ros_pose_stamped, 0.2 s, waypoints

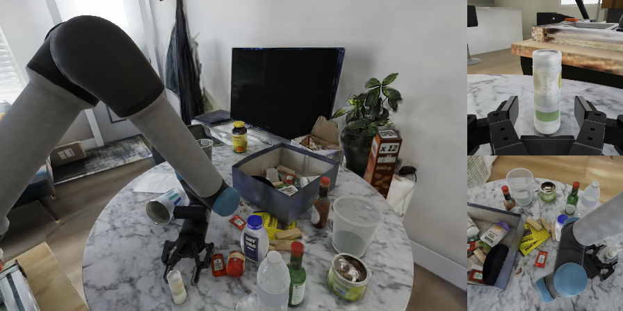R 324 -76 40, -82 -54 -19, -55 83 0, 56. Camera 150 -422 551, 67 59 -46, 64 -77 -5
pose: {position: {x: 0.3237, y: -0.0757, z: 0.0404}, orientation: {x: 0.223, y: -0.738, z: 0.184, w: 0.610}}
gripper: {position: 0.0563}

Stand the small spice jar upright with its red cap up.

pose: {position: {x: 0.3296, y: -0.0705, z: 0.0422}, orientation: {x: 0.223, y: -0.739, z: 0.184, w: 0.609}}
gripper: {position: 0.0565}
